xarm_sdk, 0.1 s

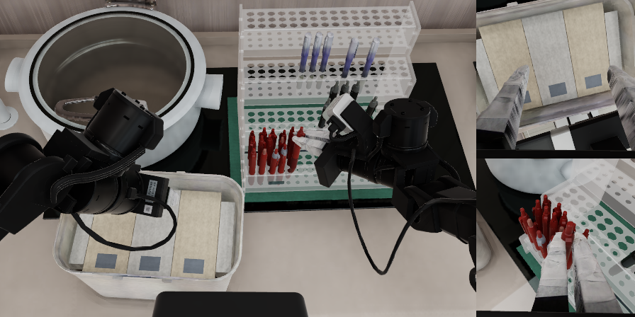R 448 -111 176, 56 74 -37, 80 -60 1, 9. L 310 109 248, 42 -22 -88, -25 -96 12, 69. Camera -1 -4 854, 52 -1 -86, 0 -100 2
right.set_servo_cartesian([447.6, -110.6, 175.7, 178.5, -68.2, 54.2])
right.set_gripper_position(72)
left.set_servo_cartesian([310.3, 108.6, 248.4, 172.5, -27.0, -11.4])
left.set_gripper_position(584)

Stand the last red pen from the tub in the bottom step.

right.set_servo_cartesian([450.3, -109.7, 162.5, 179.7, -67.7, 52.6])
right.set_gripper_position(0)
left.set_servo_cartesian([310.3, 108.5, 248.4, 172.5, -27.0, -11.4])
left.set_gripper_position(588)
